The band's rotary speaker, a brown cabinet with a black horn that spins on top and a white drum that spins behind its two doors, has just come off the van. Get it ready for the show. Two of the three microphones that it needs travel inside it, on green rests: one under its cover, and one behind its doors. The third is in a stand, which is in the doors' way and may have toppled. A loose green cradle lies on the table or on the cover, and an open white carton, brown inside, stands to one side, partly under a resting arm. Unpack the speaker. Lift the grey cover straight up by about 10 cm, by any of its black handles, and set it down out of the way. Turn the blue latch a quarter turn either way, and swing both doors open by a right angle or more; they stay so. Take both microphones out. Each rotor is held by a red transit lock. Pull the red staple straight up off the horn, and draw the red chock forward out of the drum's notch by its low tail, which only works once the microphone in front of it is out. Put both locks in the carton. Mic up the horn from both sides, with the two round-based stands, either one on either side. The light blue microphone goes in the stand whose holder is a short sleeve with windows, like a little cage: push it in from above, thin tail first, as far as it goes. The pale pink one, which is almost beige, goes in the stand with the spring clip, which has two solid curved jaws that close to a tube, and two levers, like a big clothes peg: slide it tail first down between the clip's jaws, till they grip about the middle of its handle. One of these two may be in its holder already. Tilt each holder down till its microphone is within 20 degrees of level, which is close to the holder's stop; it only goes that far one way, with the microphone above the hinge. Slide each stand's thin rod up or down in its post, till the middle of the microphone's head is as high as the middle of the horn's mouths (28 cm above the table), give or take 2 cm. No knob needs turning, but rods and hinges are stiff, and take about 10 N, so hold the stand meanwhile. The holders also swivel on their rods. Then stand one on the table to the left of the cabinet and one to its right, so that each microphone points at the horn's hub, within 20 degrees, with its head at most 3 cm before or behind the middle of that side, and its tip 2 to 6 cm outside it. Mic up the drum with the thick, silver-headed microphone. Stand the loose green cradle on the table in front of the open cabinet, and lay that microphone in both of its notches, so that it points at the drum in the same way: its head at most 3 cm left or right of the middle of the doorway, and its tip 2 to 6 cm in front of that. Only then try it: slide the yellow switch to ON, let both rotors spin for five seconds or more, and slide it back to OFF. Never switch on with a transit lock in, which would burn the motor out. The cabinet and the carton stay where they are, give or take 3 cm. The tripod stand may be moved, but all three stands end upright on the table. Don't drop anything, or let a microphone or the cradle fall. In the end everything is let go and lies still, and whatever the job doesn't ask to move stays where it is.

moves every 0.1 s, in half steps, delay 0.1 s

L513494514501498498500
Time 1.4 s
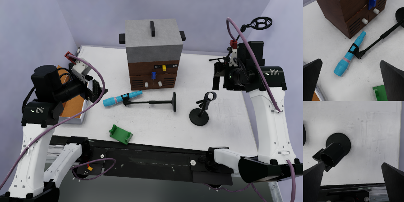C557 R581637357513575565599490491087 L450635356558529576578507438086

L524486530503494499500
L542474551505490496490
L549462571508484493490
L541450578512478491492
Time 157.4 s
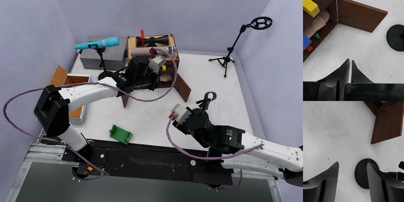C557 R538669336460547579564453560042 L516661379571545554566485426000

R520504502500506496500 L431454484493508505500
R511508509497510501500 L431446484494510503500
R506510515496514507500 L428448480493512505500
R497512521495518513500 L417448481489512508500
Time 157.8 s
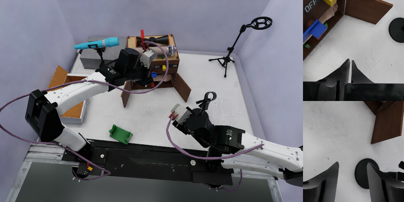C557 R538669337461547579565453560042 L505655379569551551567482428000

R490512517495514513500 L431456480493510505500
R481514521495516518500 L432456473493512505500
R476518523493516524500 L430458470490512506500
R470520529493520528500 L420452475487512507500
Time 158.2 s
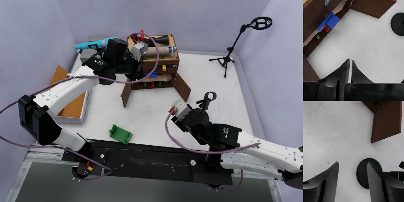C557 R537670340465546582572458555042 L494648379568554549567480429000

R476520523493514524500 L433458476491510504500
R473524524492516526500 L434460470491512504500
R473528524493516528500 L433464464488514505500
R471532527491518532500 L424456468487514507500
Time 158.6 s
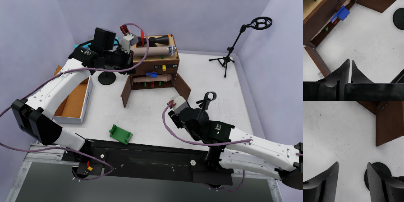C557 R533671344468545583581467549042 L484641380567558547568479430000

R464534535490522538500 L425454474488512505500
R459534541489526544500 L436470471485514506500
R453534547489528549500 L460500468484516505500
R451534546491530552500 L481514469485514503500
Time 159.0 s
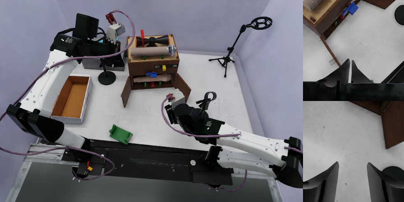C557 R528674350471544585590482540042 L473631380565559547569479431000

R452528549492530555500 L496516470490514501500
R452526549493530558500 L502510476493512501500
R455524551493532558500 L503506483497510498500
R453518551494532559500 L503504486497510498500
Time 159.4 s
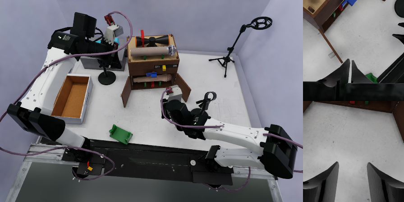C557 R522678357474542587596501528042 L471633378565563543568477430000

R451512550496532560505 L504502489497510496500
R451504555500534562505 L504502489497510496500
R449494561501534563500 L504502489499510497500
R450488564503536564500 L504502489499508497500
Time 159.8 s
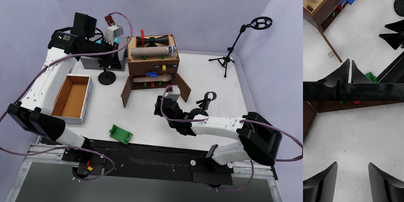C557 R514686364477542588596527512046 L471633378565563542568477430000

R452490565504536562500 L502502488499508497500
R456492562504538562500 L502502488499508497500
R458494562504536562500 L504502489499508497500
R460496562502536561500 L502502488499508497500
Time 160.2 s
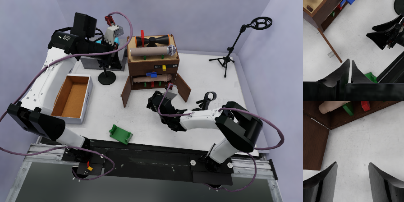C557 R506688372480538590586551498046 L471633378565563542568477430000

R462496563505536560500 L502502488499508497500
R463496562505536560500 L504502489499508497500
R464500560503536559500 L504502489499508497500
R467502559503536559500 L502502488499508497500
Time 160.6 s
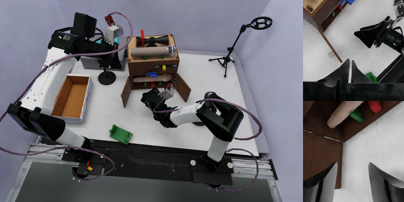C557 R498691380484534593569571486046 L471633378565563542568477430000

R467502559504536558500 L501502489499508497500
R470504557505534556500 L502502488499508497500
R485502542504528541500 L504502489499508497500
R488500537504524537505 L504502489499508497500
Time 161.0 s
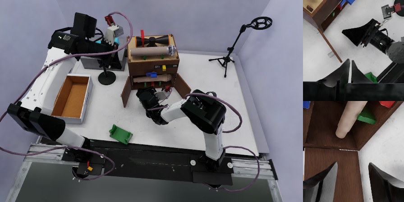C557 R491693388489530595546586478046 L471633378565563542568477430000

R493498533504522534505 L502502488499508497500
R490500534505522532500 L501502489499508497500
R495506529504520525500 L503502490499508497500
R500508525503518520500 L502502488499508497500
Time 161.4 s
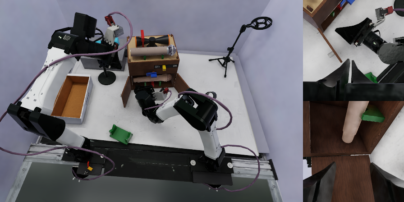C557 R488693392491527596531592476050 L471633378565563542568477430000

R502506522502516517500 L502502488499508497500
R501504519503514515500 L502502488499508497500
R501506519501514514500 L501502489499508497500
R502508517502514513500 L504502489499508497500
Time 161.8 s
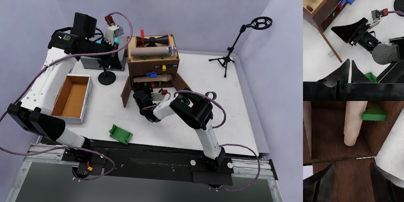C557 R485694396494526596519595476050 L471633378565563542568477430000

R503508515501512510500 L501502489499508497500
R508508509502510505500 L501502489498506499500
R512508507501508503500 L501502489498506499500
R511506504500508500500 L500502491498506499500
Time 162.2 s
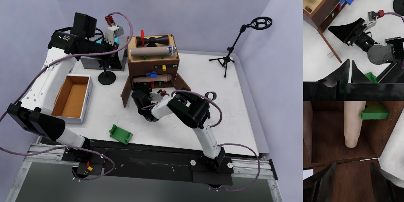C557 R484695397495525597513596476050 L471633377566563541567477429000

R511506504501506498500 L500502491498506499500
R511506504499506497500 L500502491499506497500
R513508505499506497500 L502500492
R512508502499506497500 L502500492
R512508502500506496500 L501500494
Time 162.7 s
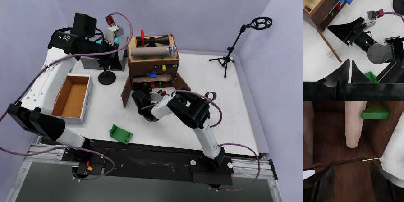C557 R484694397495525597511596476050 L471633377566563541567477429000

R512508502500506496500 L501502494
R512508502500506496500 L501502494
R512508502500506496500 L501502494
R511508504500506496500 L499502493
R511508504500506496500 L499502493
R511508504500506496500 L499502493
R512508502500506496500 L498502495
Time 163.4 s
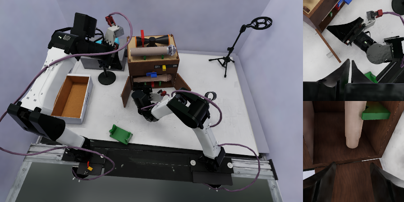C557 R484694397496525597511596476050 L471633377567563540566476428000

R511508504499506497500 L498502495
R510508503 L498502495
R510506503 L498502495
R508506502 L498502495
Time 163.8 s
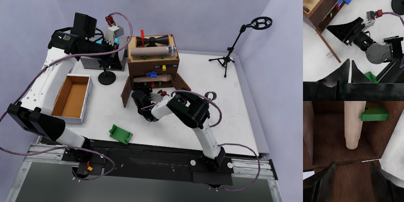C557 R484695398497524597511596476050 L471633377567562540565476428000

R508506502 L497502496
R509506500 L497504496
R509506500 L497504496
R509508500 L498504495
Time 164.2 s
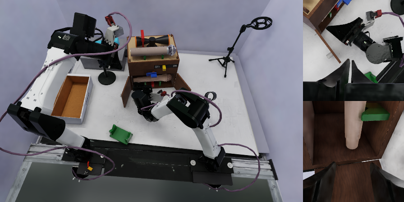C557 R484695398497524597511596476050 L471633377568562540565476428000

R509508500 L498504495
R509508500 L497504496
R511510518499506497500 L497504496
R514512533501508498500 L497504496
R515516550502510501500 L498504495
R519516556502512501500 L498504495
R515510543502508501500 L498504495
